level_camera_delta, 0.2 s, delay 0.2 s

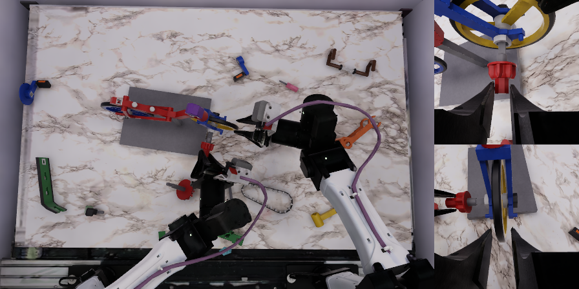R 63 708 105, -92 30 24, 25 0 97, 25. L -19 739 35, 3 35 93, 87 46 -20, 16. Camera 853, 1 100 8, 100 -1 0

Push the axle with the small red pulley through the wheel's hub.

R510488492502498500501 L500501498500502499484
